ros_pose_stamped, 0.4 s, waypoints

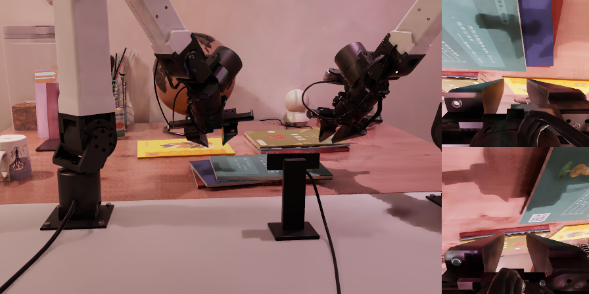R 294 -166 68, 65 23 -72, -19 97 14, 30. L 288 79 66, 68 -17 -71, 12 99 -12, 30. Camera -699 153 296, 97 -8 -24, -9 -100 0
right_pose: {position: {x: 0.2944, y: -0.1663, z: 0.0676}, orientation: {x: -0.065, y: 0.926, z: 0.101, w: 0.358}}
right_gripper: {position: 0.0298}
left_pose: {position: {x: 0.2877, y: 0.0793, z: 0.0660}, orientation: {x: 0.031, y: 0.925, z: -0.077, w: 0.370}}
left_gripper: {position: 0.0302}

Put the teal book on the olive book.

right_pose: {position: {x: 0.2562, y: -0.1429, z: 0.0576}, orientation: {x: -0.055, y: 0.920, z: 0.106, w: 0.373}}
right_gripper: {position: 0.0290}
left_pose: {position: {x: 0.2537, y: 0.0923, z: 0.0560}, orientation: {x: 0.024, y: 0.921, z: -0.086, w: 0.380}}
left_gripper: {position: 0.0289}
